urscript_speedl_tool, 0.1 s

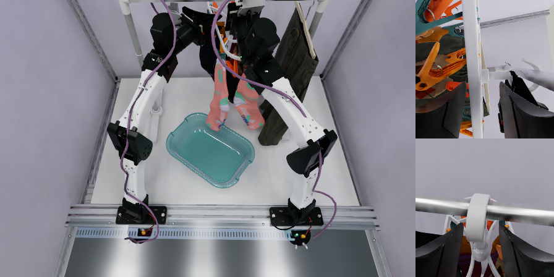R 74 408 683, -15 -33 93, 99 -1 15, 43. L 16 462 693, 70 -11 71, 3 -98 -18, 42. Camera 962, -3 87 49, 100 3 0

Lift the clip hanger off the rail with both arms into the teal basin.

speedl(in_tool([0.000, 0.000, 0.000, -0.02, -0.01, 0.02]), a=5) # right
rq_move(131) # right
speedl(in_tool([0.000, 0.000, 0.000, 0.00, 0.00, 0.00]), a=5) # left
rq_move(132) # left
